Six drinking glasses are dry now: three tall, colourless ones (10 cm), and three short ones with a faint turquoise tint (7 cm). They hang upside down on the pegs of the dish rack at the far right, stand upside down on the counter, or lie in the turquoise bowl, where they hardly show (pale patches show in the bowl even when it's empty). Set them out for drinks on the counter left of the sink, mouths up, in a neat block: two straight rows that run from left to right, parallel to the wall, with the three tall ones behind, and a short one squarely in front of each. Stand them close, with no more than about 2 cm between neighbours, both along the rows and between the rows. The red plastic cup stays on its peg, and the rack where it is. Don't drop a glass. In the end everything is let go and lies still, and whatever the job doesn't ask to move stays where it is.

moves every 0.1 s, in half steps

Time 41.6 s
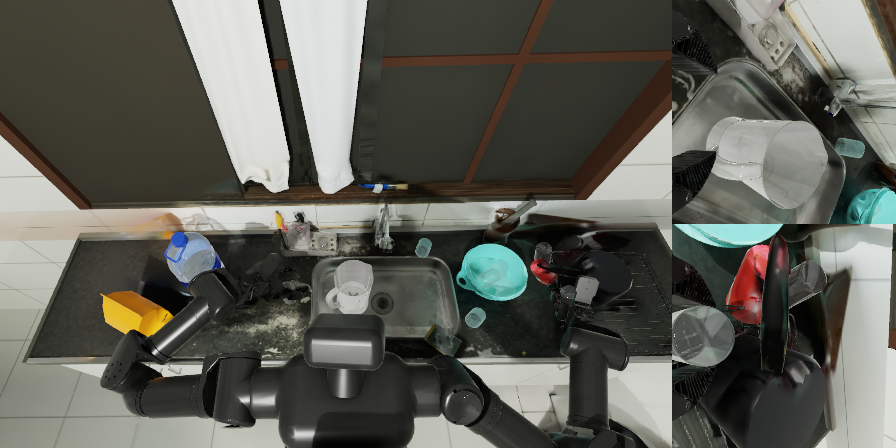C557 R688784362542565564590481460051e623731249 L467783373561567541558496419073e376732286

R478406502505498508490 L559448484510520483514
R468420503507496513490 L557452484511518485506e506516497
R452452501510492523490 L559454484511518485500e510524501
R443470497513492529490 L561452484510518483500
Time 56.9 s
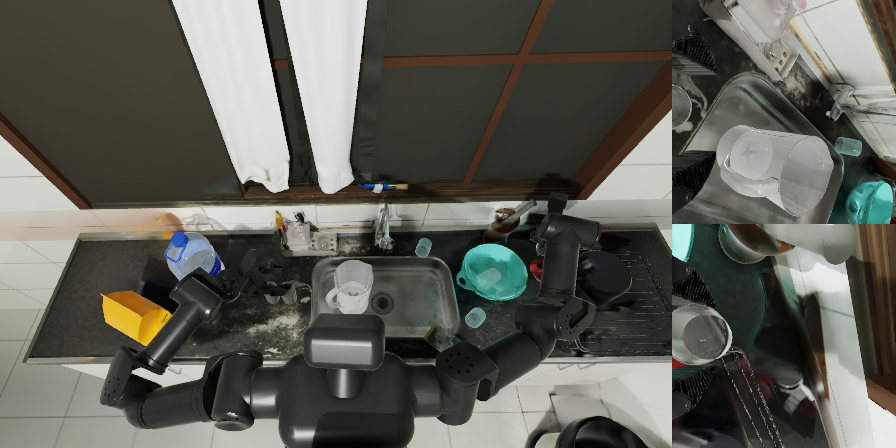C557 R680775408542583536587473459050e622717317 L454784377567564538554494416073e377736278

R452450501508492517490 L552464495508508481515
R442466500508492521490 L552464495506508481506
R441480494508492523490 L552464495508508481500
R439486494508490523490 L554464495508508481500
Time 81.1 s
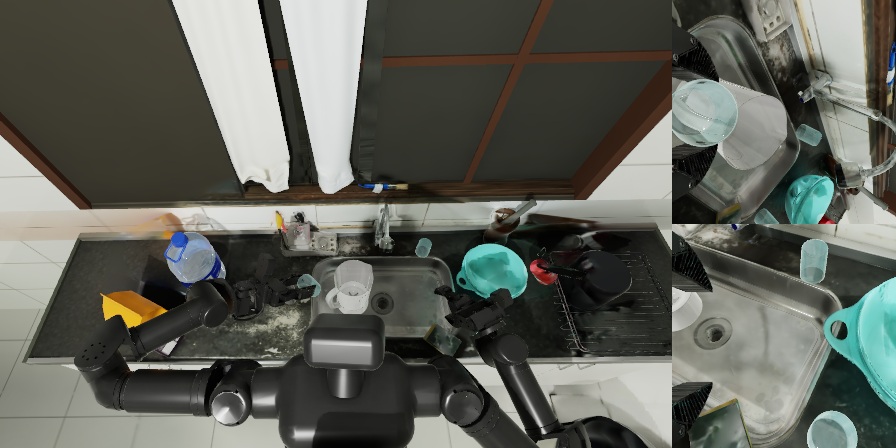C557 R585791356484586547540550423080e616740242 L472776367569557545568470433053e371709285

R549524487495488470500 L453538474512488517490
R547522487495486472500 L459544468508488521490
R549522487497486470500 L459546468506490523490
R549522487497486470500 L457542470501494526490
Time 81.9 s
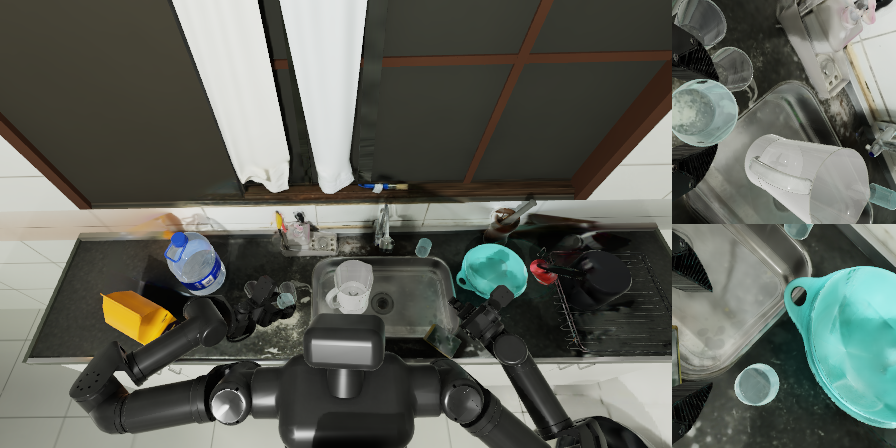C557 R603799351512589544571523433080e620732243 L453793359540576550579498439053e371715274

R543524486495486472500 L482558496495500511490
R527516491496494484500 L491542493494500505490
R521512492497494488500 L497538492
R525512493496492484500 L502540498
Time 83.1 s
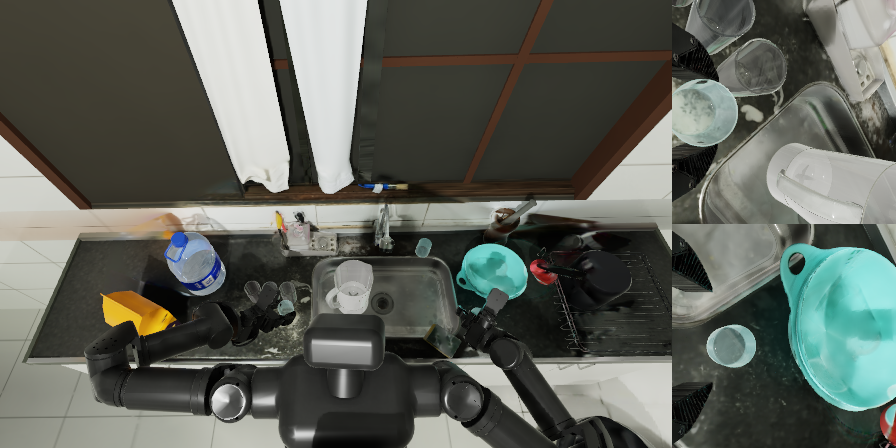C557 R613804348528586543581503442080e621728243 L451809358538579549579500439053e371710286

R510504497 L500512496
R508504495498500496500 L500510496
R510504497498500496500 L500512496
R508504499 L500508498
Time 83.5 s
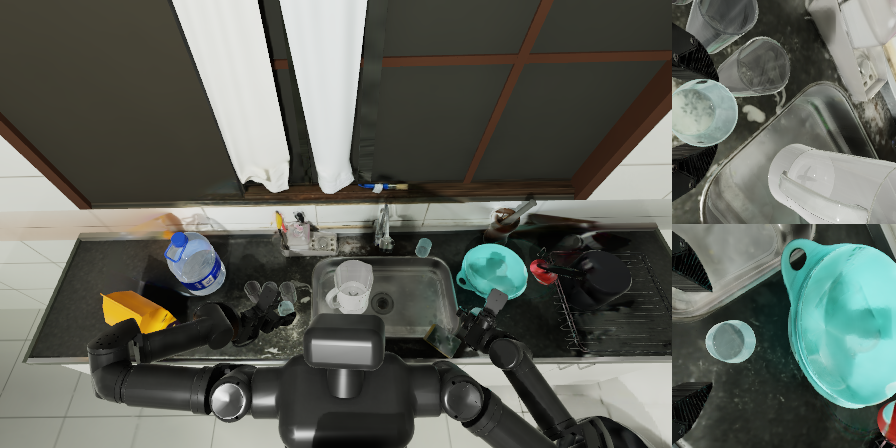C557 R615804348530585543582501442080e621728243 L451811359538579549579500439053e371710288

R506502499 L500506496
R504502500
R504502500
R504500502
R504500502
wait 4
R502506504 L500504504
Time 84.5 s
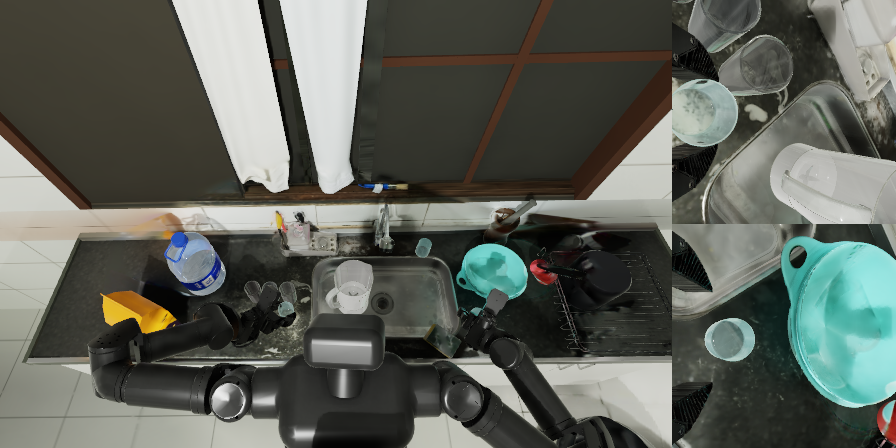C557 R615805348530585543582500442080e622728243 L451812358538579549579500439053e371709289

R505512506 L501508506
R511528513 L499520508
R516540521 L499528512
R520548524 L497532508
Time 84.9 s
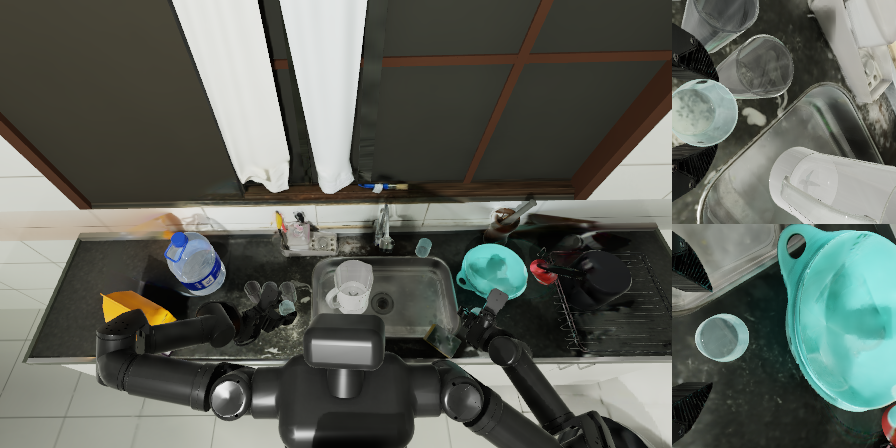C557 R618811351530585543582500442080e623729247 L451816361538579549579500439053e373709295

R521552526 L497530506
R518546524 L498520504
R514538521 L500510504
R508524515 L500502502498500498514
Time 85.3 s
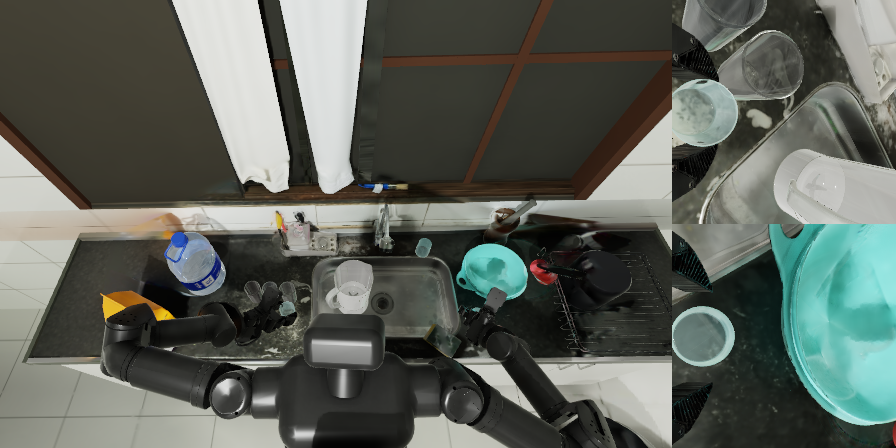C557 R621819355530585543582500442080e625731252 L451819361538579548579499439053e374709299

R505516510 L500500502500500498513
R501508506502498500460 L498484502500500500512
R500502502502500500460 L498470500500498500506
R500500500500500500460 L504444502
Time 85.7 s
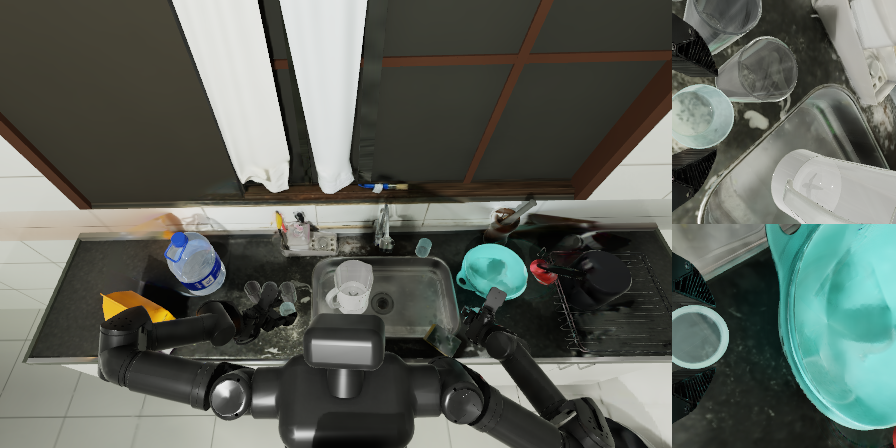C557 R622820356530585543582500443053e625731254 L450816361538579548579499439065e373709295

R498500498500500500460 L506430499500500496500
R498500498500500500460 L509436505
R498490498500500500460 L515434507505504491500
R496480498500500500460 L524428500505506487500
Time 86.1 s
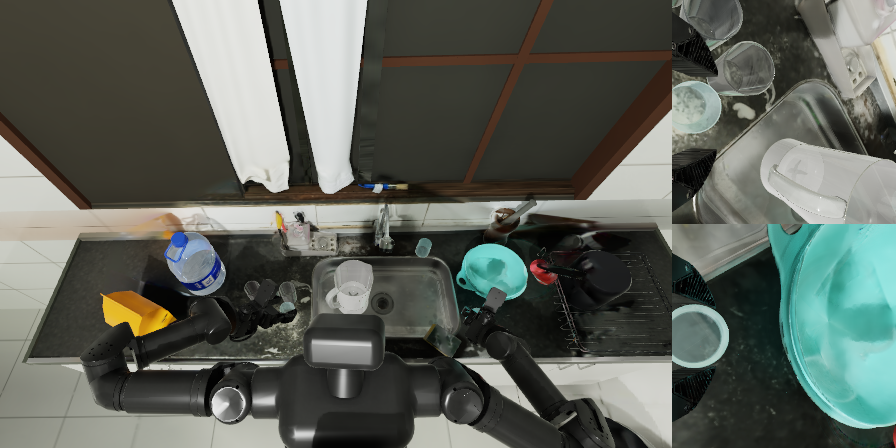C557 R622819355531585543582500443052e625731253 L453804360542578547578496437065e371711283

R498480502 L518446502505504489500
R486464505501500506490 L530454499506506483500
R475444507501500514490 L541458490508510477500
R461434514508498519490 L545458492508510475518
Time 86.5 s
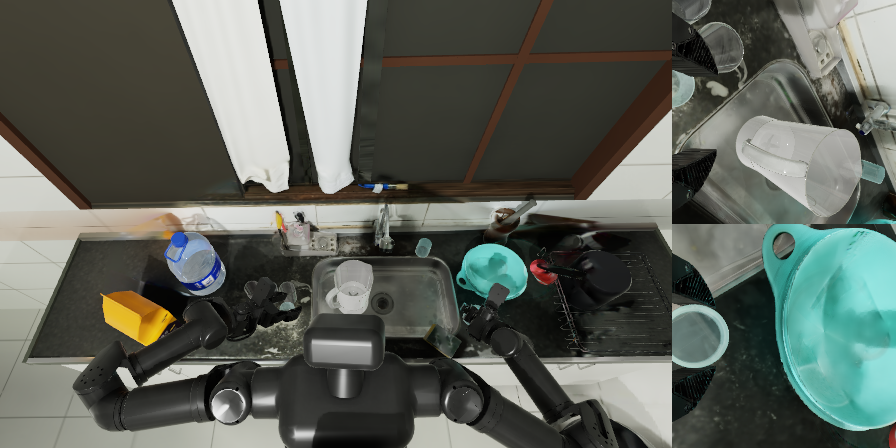C557 R618812356524587543582506443052e625730251 L460794359554569547573489433067e371716274

R455440512508498523490 L541464492506510475518
R459454510506498520490 L531474491504508482514
R457456514508498521490 L529478489502508482506
R447456511507498527490 L535472491504510480500
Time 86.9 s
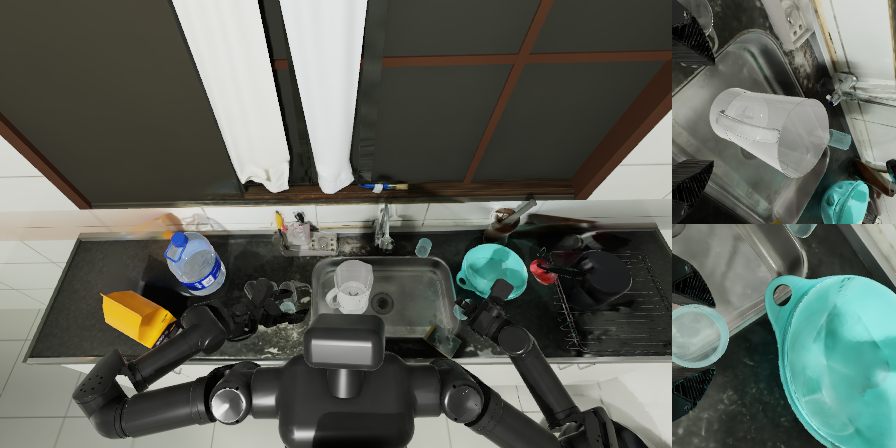C557 R608803358508588547580522444052e624729248 L467788357567558545566481427083e371718270

R455462510506498523490 L529478493504508482500
R455460512508498525490 L531478493504508482500
R445456509509498531490 L535474491504510480500
R459462510506500523490 L529480493502508484500
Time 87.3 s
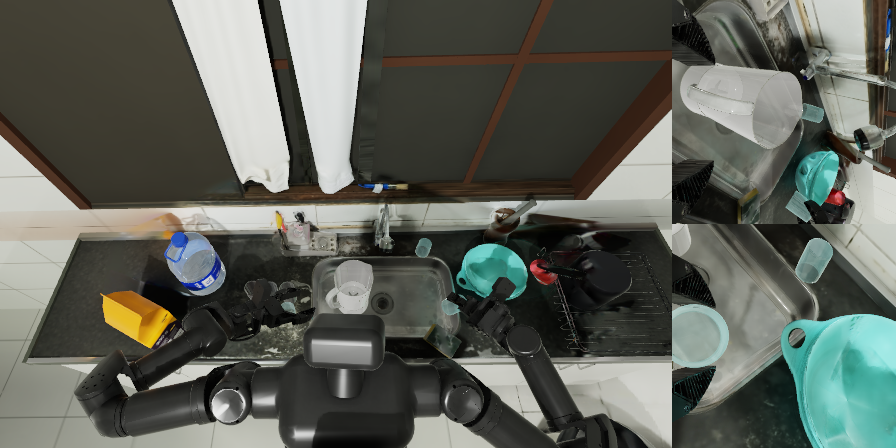C557 R597796359491586551574540447052e622730246 L474782356577547543558475422083e371717271

R459462510506500523490 L530478495502508482500
R447456511509498529490 L538470494504512478500
R459464508508498523490 L528480495504508483500
R458466506507498525490 L530482495504508483500
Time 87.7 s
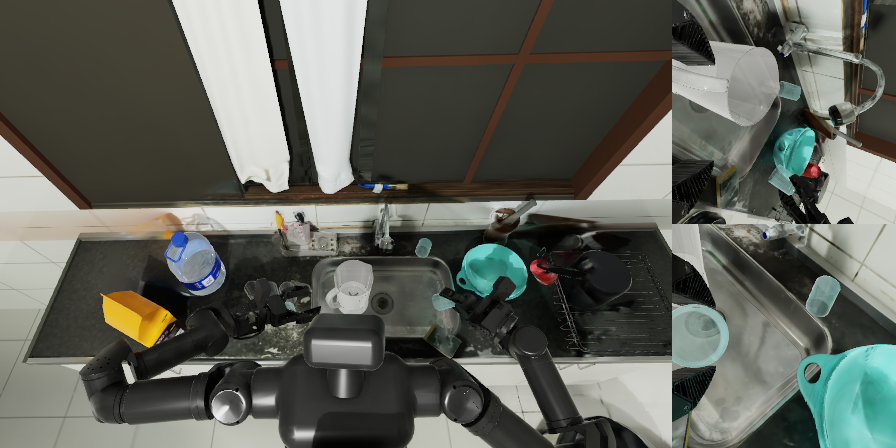C557 R588789360475580554566555449052e621731245 L481776355586534539549471418083e371714280

R446460507507498531490 L540474496504512478500
R465470507506500522490 L527488493501510486500
R462470504506500523490 L527492491501510486500e515488569
R446462503509498533490 L538474496504510476500
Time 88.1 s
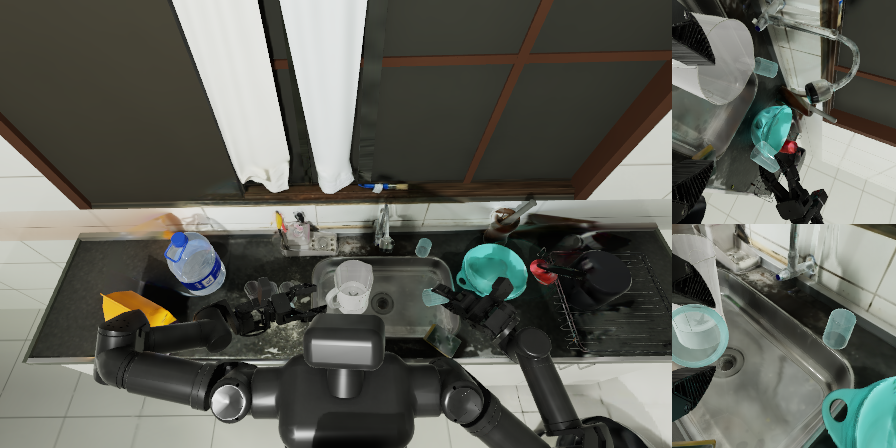C557 R578782361459571557554569453052e620733244 L487771355592520534539467414083e373707297

R464474502506498523490 L528482497502508484500
R466476501504500524490 L530486495502510484500
R448466501507498533490 L540470502506512477500
R438462498510498539490 L548468501505514473500
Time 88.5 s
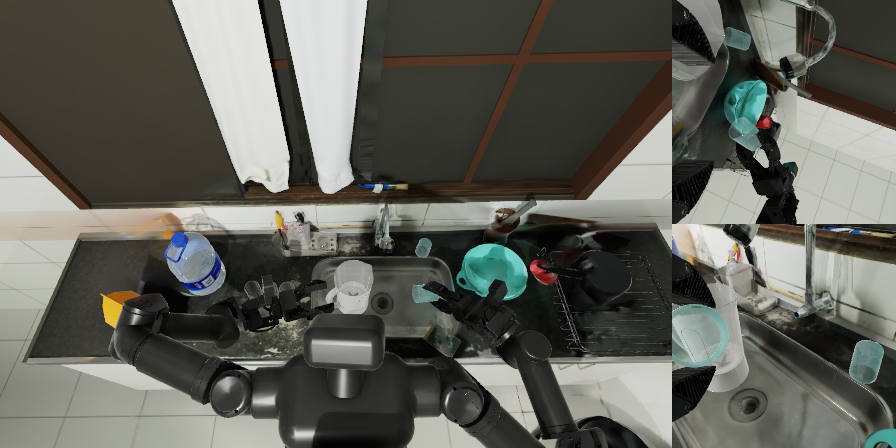C557 R569776361444558560539582457052e618736242 L495765355596504527527466410083e378710310

R437464496508498539490 L548468501505514471500
R437466494508498539490 L549470503505514471500
R437466494508498539490 L549470505505514473500
R435468492508498539490 L547468507507514473500
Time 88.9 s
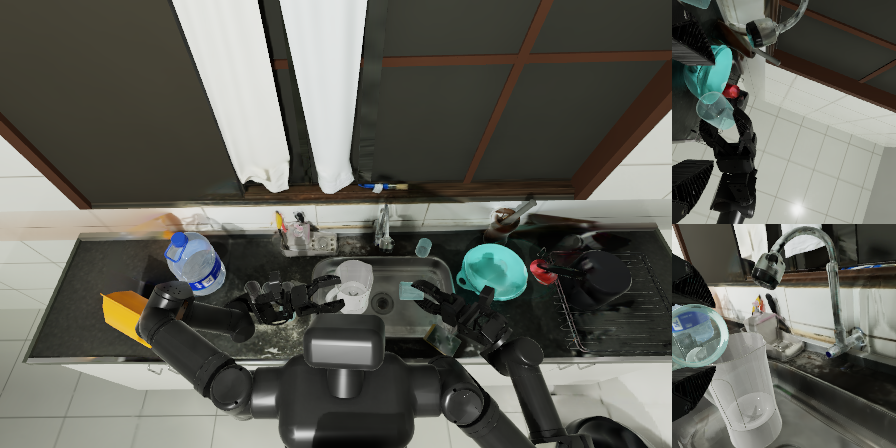C557 R556769360430537562515591463052e614740240 L504758356597483517510466407083e387717322

R433468490510498539490 L547466507507512471500
R435470488510498541490 L547474507506510475500
R441476490508496537490 L545482504504510482500
R459486494504498524490 L531488505503506488500
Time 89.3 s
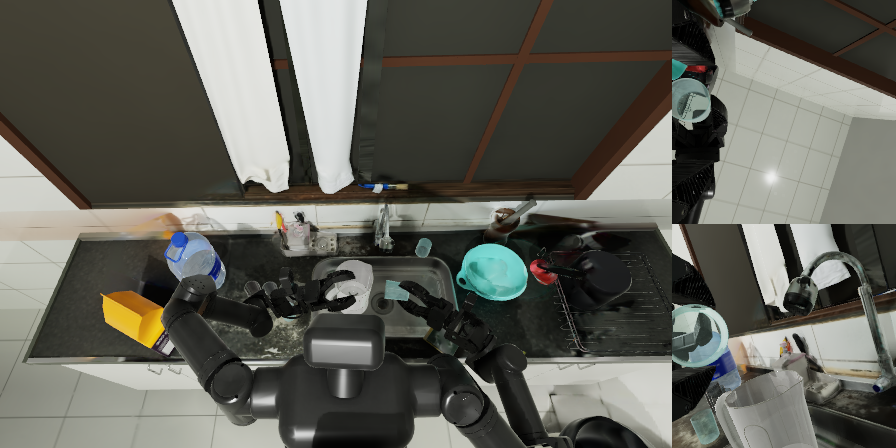C557 R544764358423514562492594468052e609746239 L513753357594468509498469405083e397725330

R467486495504498518490 L524496502501502494500
R467484493504498520490 L524500500502502496500
R469486493504498518490 L524500500
R475492494503500514490 L518500500e510516501
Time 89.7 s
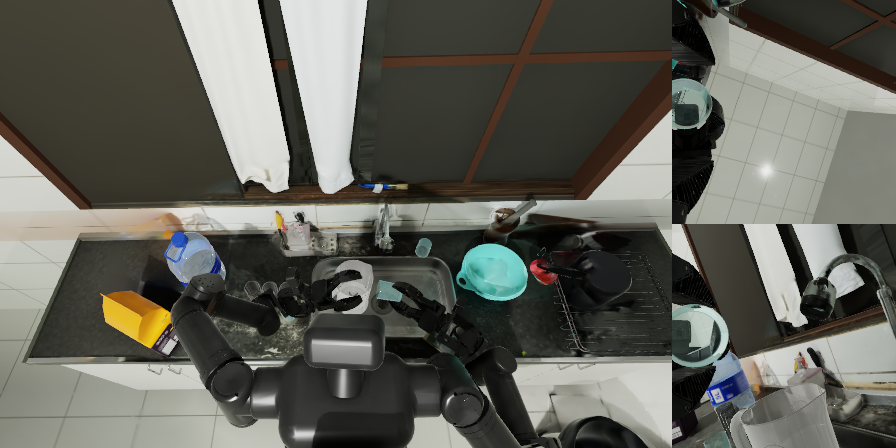C557 R538761357421504561481593470052e605750239 L518753356594465507496470405083e401728332

R482492498503500510490 L512500503e506514497
R486492497503500510490 L510502501
R488492499503500508490 L508502501
R488494499501500508490 L510502499
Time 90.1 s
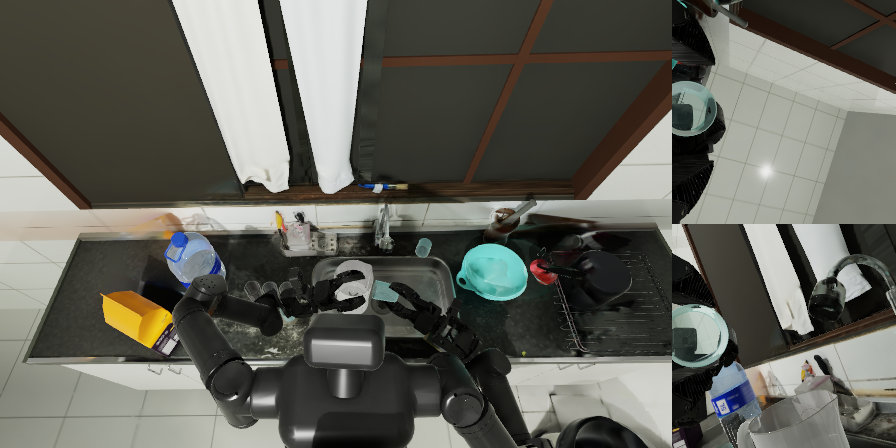C557 R535760356421498561476593471052e603752239 L520753356593465507496470405083e402730332

R490494499503500508490 L508502501
R490494499503500506490 L508500501
R490494499503500506490 L508500499
R492494499 L506500499
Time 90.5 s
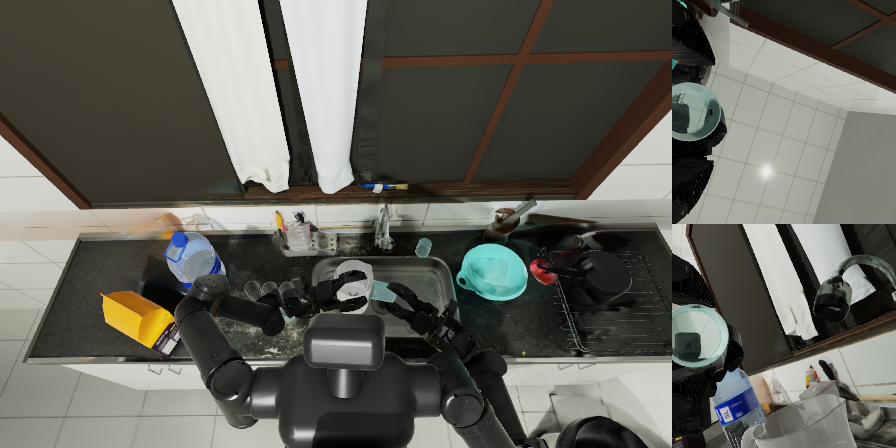C557 R533760356421495561472592472052e602753239 L521754356594465507496470405083e403730333

R494494499e504498504
R498496500e506498503
hold
hold
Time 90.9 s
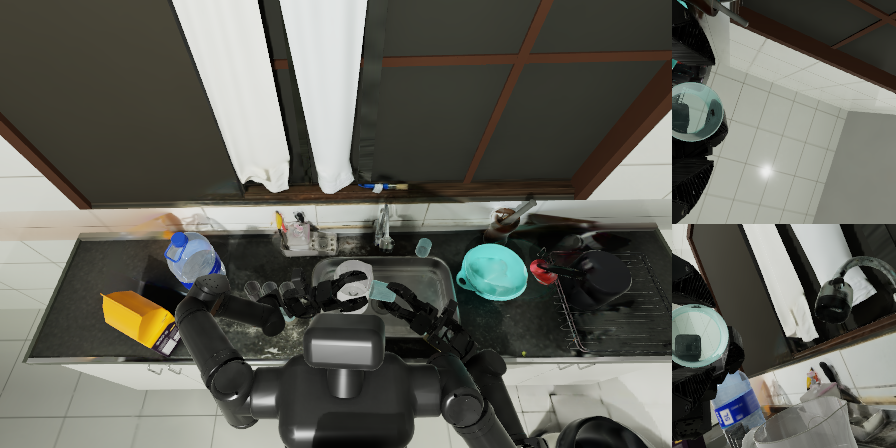C557 R533760356421494561472592472052e602753239 L522754356593465507496470405083e403731333

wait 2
L506502499500500498500
L512504499
L524508496500502496500
L532510495
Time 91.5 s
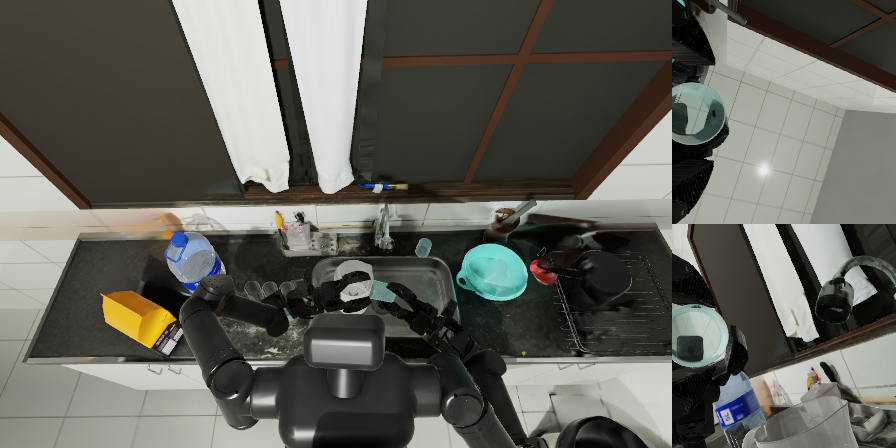C557 R533760356421494561472592472052e602753239 L524754356593464507495470405083e405733334

L533512493498502496500
L529512493
L518508496500502496460
L510504499500500498460
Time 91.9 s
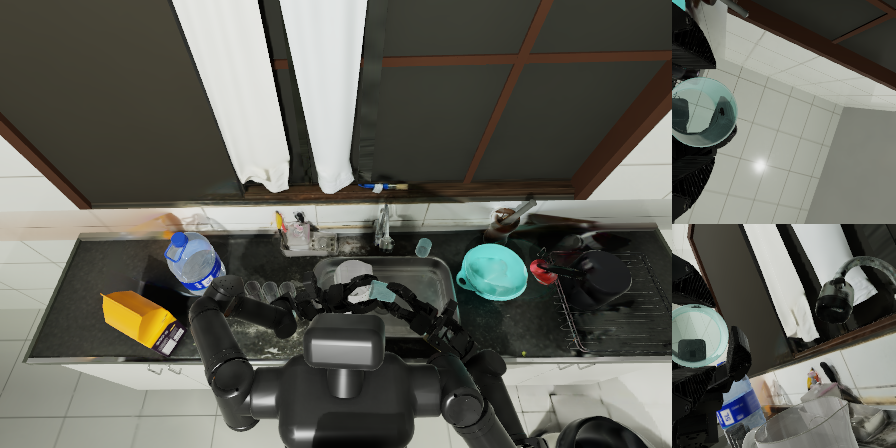C557 R533759356421494561472592473052e602753239 L530756355592462506493469405078e411737335

L502502502500500500460
L500498498500500500460
L500500500500500500460
L500500500500500500460
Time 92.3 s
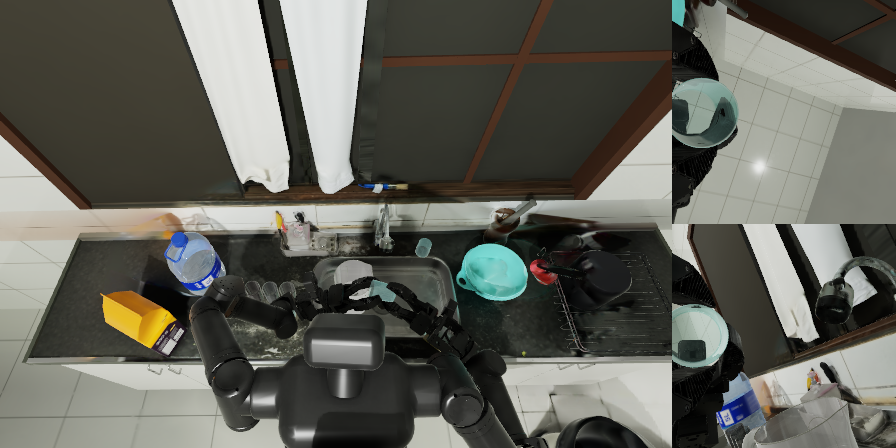C557 R533759356421494561471592473052e602753239 L530757355592461506494469405055e411737335

R502500498500498500529 L498500500500500500460
R504500496500498500529
R517502488500500500526 L488498503
R530506483498502500511 L480496504
